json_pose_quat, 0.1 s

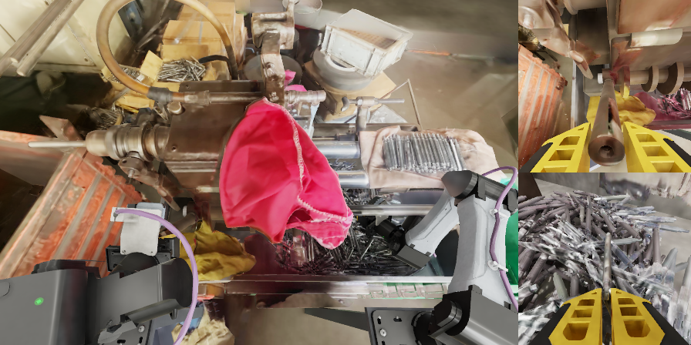R 336 -348 -274, 75 49 -44, 56 -83 2, 4. L 149 191 82, 67 3 -74, -2 -100 -6, 26. Camera 48 1 539, 48 1 -88, 1 -100 -1
{"right": {"position": [0.336, -0.348, -0.274], "rotation": [0.145, -0.810, -0.254, -0.508], "gripper": 0.004}, "left": {"position": [0.149, 0.191, 0.082], "rotation": [0.025, -0.934, 0.022, -0.357], "gripper": 0.026}}

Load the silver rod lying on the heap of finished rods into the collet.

{"right": {"position": [0.336, -0.346, -0.271], "rotation": [0.150, -0.804, -0.257, -0.515], "gripper": 0.000}, "left": {"rotation": [0.025, -0.934, 0.021, -0.357], "gripper": 0.000}}
